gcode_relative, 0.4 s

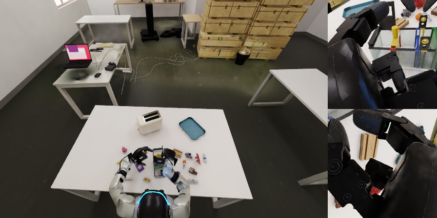R 316 -30 115, -2 32 -95, 100 6 0, 15, tips 6 74 129, 4 97 125, -40 44 61. L 308 75 142, -42 -89 19, -90 39 -18, 88, tips -10 -32 131, -11 -137 134, -41 -42 56. Camera -64 -54 1088, 67 3 -74, 4 -100 0

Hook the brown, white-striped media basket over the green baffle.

T1 G91 G1 X7.5 Y-22.6 Z-8.0 A0.7 B1.2 C-1.0 S22.9
T1 M100 (thumb) -0.1 -0.9 0.3
T2 G91 G1 X0.0 Y0.0 Z0.0 A0.0 B0.0 C0.0 S94.0
